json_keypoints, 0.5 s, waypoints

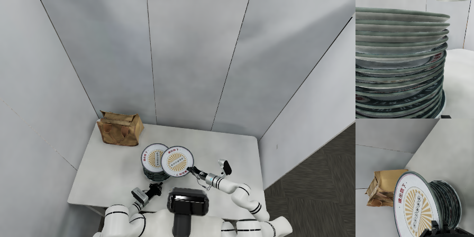R 318 -24 248, 46 70 -55, -28 -47 -84, 8. L 286 138 36, 77 -54 -35, -58 -82 0, 0. Camera -94 24 1387, 54 3 -84, 8 -100 2
{"right": {"points": [262.2, -107.3, 314.2, 321.5, -16.8, 260.2, 313.5, -30.3, 236.4]}, "left": {"points": [194.5, 202.7, 77.3, 280.6, 129.6, 35.8, 292.2, 145.9, 35.8]}}

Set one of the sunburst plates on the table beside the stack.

{"right": {"points": [183.9, -216.5, 234.8, 249.1, -132.3, 178.6, 242.7, -140.9, 161.7]}, "left": {"points": [192.4, 200.4, 77.8, 277.8, 126.2, 36.5, 289.5, 142.4, 36.5]}}
